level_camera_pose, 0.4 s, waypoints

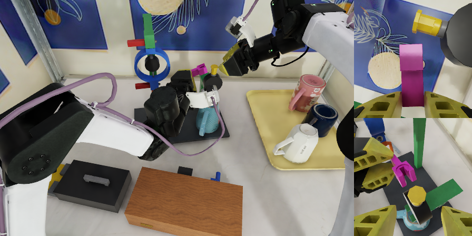R 127 337 540, -76 57 32, 38 -1 92, 41. L 30 371 534, 30 -14 94, 29 96 5, 20. Camera 606, -1 71 70, 100 1 0
R532584385424557532538499592041 L508593383530486594529596505020

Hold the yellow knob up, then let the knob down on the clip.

R528587387424557532538499592042 L508593383530486594528596505006
